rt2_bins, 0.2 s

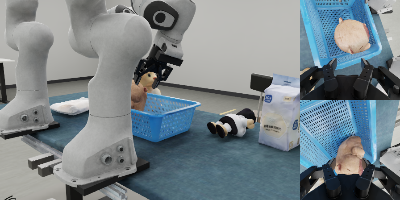R 284 -90 180, -10 48 -87, -92 29 27, 64. L 346 83 173, -38 -29 -88, -92 26 30, 59. Camera -433 -838 342, 69 70 -21, 71 -70 0

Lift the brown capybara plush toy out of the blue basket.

0 128 129 128 128 128 128 63 128 128 128 127 128 129 77
